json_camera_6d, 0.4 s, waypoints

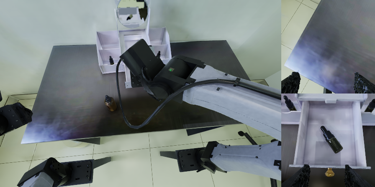R 5 -80 461, -16 -29 95, 99 -11 13, 43. L -406 79 384, -30 -1 95, 85 -46 26, 64. Camera 568, 4 -44 -90
{"right": {"position": [0.005, -0.080, 0.461], "rotation": [-0.071, -0.952, -0.299, 0.985, -0.114, 0.129], "gripper": 0.043}, "left": {"position": [-0.406, 0.079, 0.384], "rotation": [-0.435, -0.888, -0.152, 0.848, -0.461, 0.263], "gripper": 0.064}}

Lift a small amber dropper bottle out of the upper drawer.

{"right": {"position": [0.010, -0.071, 0.465], "rotation": [-0.090, -0.956, -0.280, 0.986, -0.124, 0.107], "gripper": 0.044}, "left": {"position": [-0.406, 0.079, 0.384], "rotation": [-0.435, -0.888, -0.151, 0.848, -0.460, 0.263], "gripper": 0.064}}
